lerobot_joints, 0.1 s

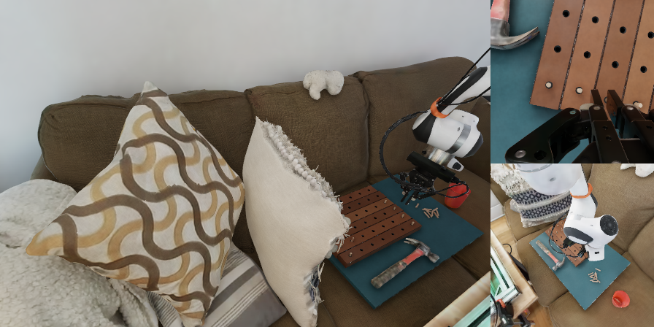R joints -35 53 8 -115 24 153 21, 455 -171 135, -4 37 -93, 96 27 6, 13. Camera 1 733 880, 70 -37 -60, -43 -90 5
{"j1.pos": -34.8, "j2.pos": 53.4, "j3.pos": 8.4, "j4.pos": -115.1, "j5.pos": 24.4, "j6.pos": 153.5, "j7.pos": 21.4, "grip.pos": 15}

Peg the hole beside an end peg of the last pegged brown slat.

{"j1.pos": -31.7, "j2.pos": 53.4, "j3.pos": 4.0, "j4.pos": -113.3, "j5.pos": 21.2, "j6.pos": 156.6, "j7.pos": 22.3, "grip.pos": 15}
